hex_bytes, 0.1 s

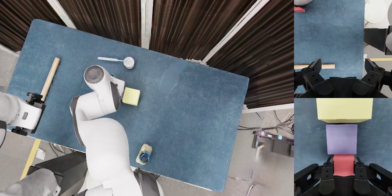R -184 1063 180, -1 100 -1, -23 -1 -97, 30. L -403 806 47, -2 100 -3, -31 -4 -95, 85. Camera 1107, 0 99 14, 100 0 0

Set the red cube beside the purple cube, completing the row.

80480281F800800800FFA800800800800800800002
